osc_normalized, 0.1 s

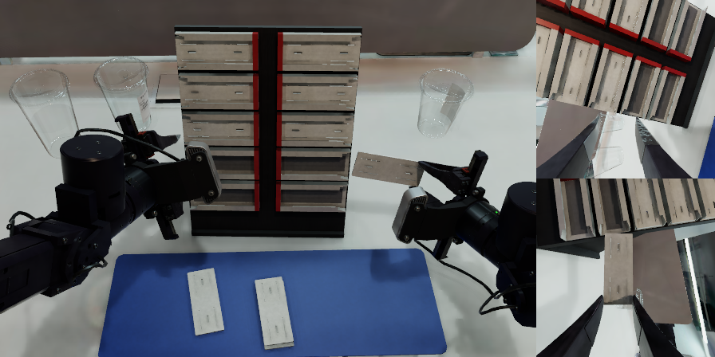R 496 -213 124, 87 45 -21, 32 -17 93, 38. L 502 132 171, 85 -39 -36, -48 -26 -84, 51. Camera 8 10 708, 64 0 -77, -1 -100 -1

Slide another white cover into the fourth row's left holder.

[0.003, 0.019, -0.001, 0.000, 0.000, 0.000, 0.39, -0.065, -0.019, -0.038, -0.061, 0.049, 0.085, -0.18]
